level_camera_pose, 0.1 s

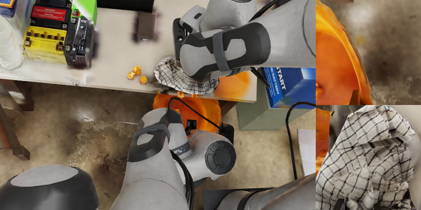R 225 831 428, 0 100 0, -4 0 100, 32. L 214 950 252, 0 94 34, -2 34 -94, 5. Camera 1234, 13 93 35, 99 -14 0
R556708357500600500496500600032 L553737313500594534498534406005

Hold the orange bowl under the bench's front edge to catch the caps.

R555707348500600500497500600000 L553737313501594534498534406000
